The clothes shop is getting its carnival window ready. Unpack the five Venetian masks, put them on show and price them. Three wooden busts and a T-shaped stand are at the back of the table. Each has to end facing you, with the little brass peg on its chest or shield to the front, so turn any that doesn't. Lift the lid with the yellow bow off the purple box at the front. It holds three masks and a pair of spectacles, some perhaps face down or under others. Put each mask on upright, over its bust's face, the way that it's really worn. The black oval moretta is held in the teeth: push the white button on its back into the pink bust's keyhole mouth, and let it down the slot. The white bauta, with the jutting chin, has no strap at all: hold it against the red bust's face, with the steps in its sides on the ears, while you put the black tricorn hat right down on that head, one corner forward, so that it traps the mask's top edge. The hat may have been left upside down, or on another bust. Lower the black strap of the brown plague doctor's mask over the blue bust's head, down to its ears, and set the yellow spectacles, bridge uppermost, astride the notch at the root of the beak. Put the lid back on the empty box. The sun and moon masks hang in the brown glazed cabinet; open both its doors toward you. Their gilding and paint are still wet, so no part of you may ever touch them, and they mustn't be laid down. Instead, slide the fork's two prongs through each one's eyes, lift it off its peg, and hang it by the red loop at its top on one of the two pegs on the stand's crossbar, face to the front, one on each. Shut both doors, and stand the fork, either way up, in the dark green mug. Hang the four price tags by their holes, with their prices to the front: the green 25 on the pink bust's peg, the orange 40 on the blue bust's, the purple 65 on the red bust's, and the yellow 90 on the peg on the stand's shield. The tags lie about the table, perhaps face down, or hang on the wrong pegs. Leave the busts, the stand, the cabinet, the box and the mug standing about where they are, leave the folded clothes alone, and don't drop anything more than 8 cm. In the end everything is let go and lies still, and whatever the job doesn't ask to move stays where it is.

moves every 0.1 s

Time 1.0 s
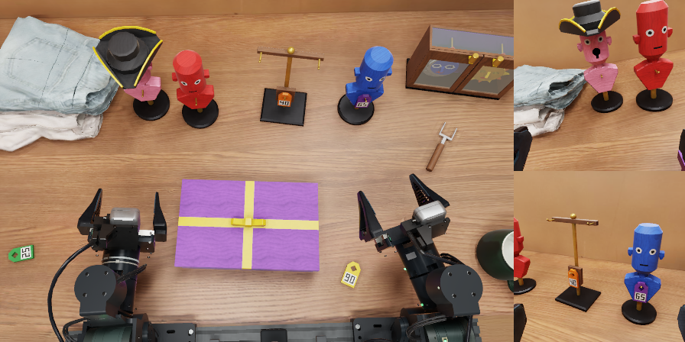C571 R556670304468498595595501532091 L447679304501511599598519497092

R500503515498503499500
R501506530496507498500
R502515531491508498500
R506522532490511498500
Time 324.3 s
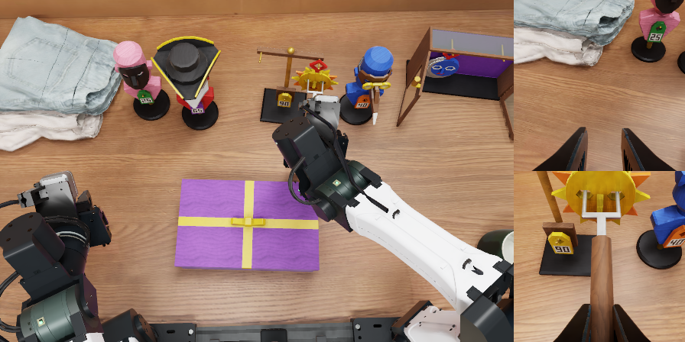C571 R529682334508564577599500489014 L429673301484557581598500520022

R501502483499497500490
R500502485
R501503488499498500490
R501504490
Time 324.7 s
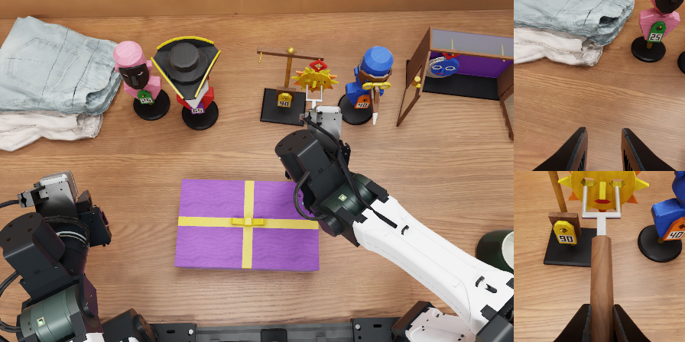C571 R529682330506563577600501492014 L429673301484557581598500520022

R502505490499499500490
R501504490499498500490
R501503490
R500502491
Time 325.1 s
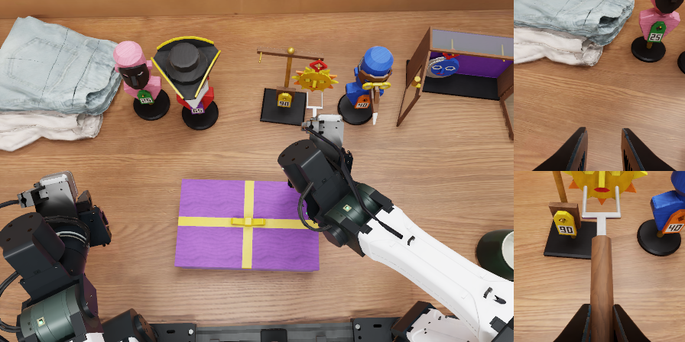C571 R530683327504563577600500494014 L429673301484557581598500520022

R500502494
R501503497
R502504499
R501504498
R501504498
R501504499
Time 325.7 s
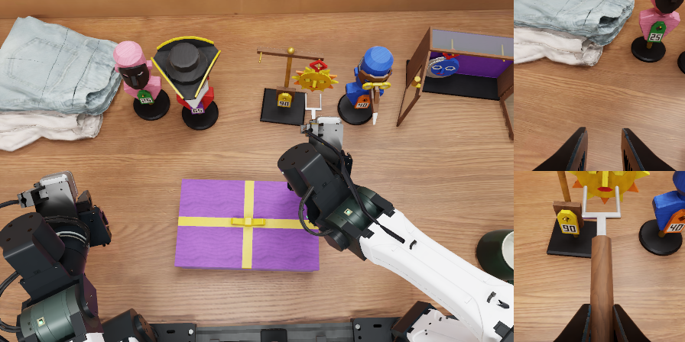C571 R529682326503563578600501495014 L429673301484557581598500520022

R502504499
R501503499
R501503500
R501502500
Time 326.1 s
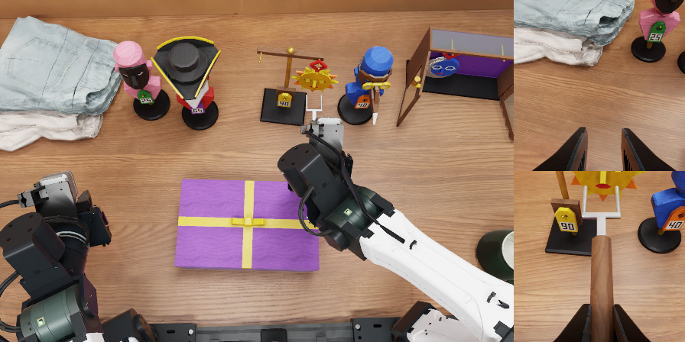C571 R530683325504563577600500495014 L429673301484557581598500520022

hold
R500502500
hold
hold
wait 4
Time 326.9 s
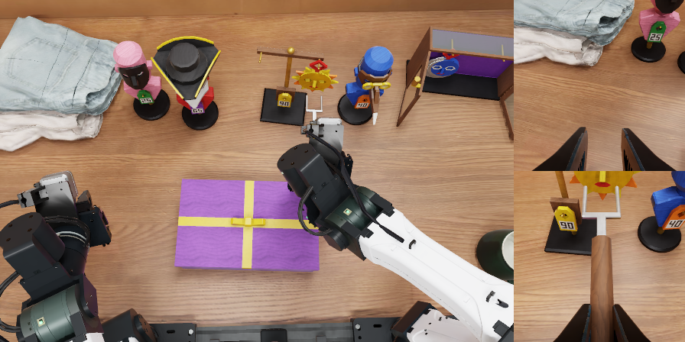C571 R530683325504564577600500494014 L429673301484557581598500520022

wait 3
R506493489
R512485477
R510481479
R512475480505500503490
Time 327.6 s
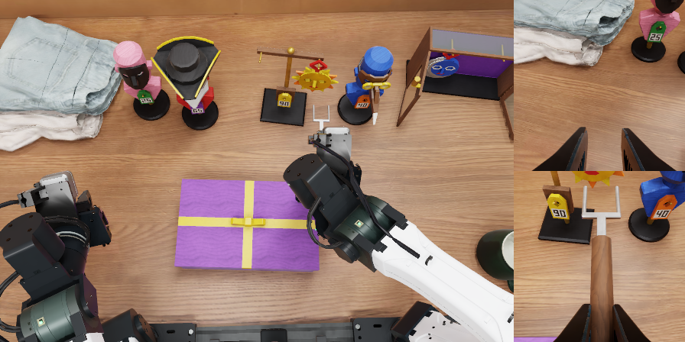C571 R533681319505565576600498495014 L429673301484557581598500520022

R518478476503501501490
R521479473
R527481482504502502490
R534487488504503501490
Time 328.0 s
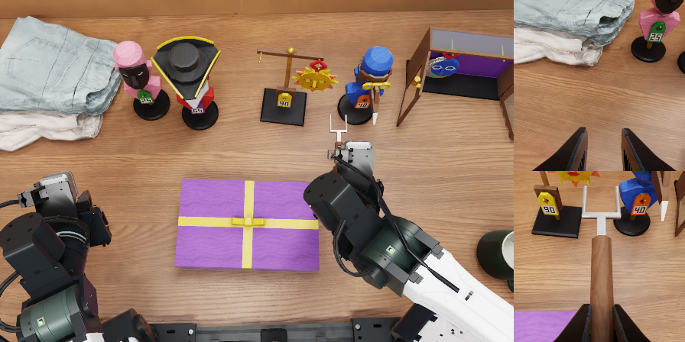C571 R541675311506564576600499494014 L429673301484557581598500520022

R533493492502502499490
R532498497
R530502501501499498490
R533507504500498498490
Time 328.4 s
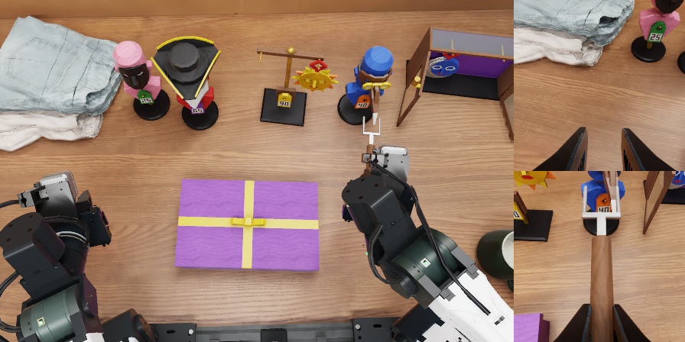C571 R554676310512563577599497487014 L429673301484557581598500520022

R533507507501496499490
R521505504500494499490
R519506504499493498490
R523506507500493499490
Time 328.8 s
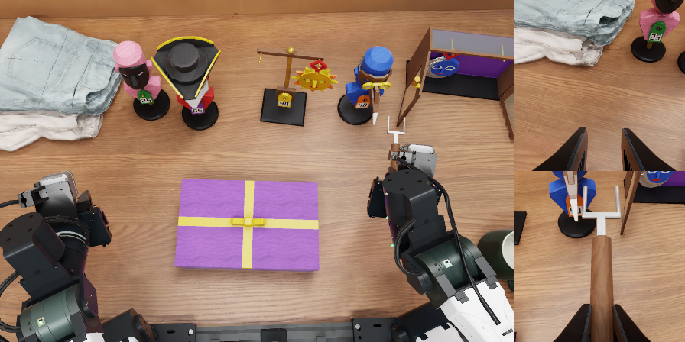C571 R565678312515563576599496484014 L429673301484557581598500520022

R532508509501495498490
R517504506501492499490
R515504506501491498490
R520504508502492499490
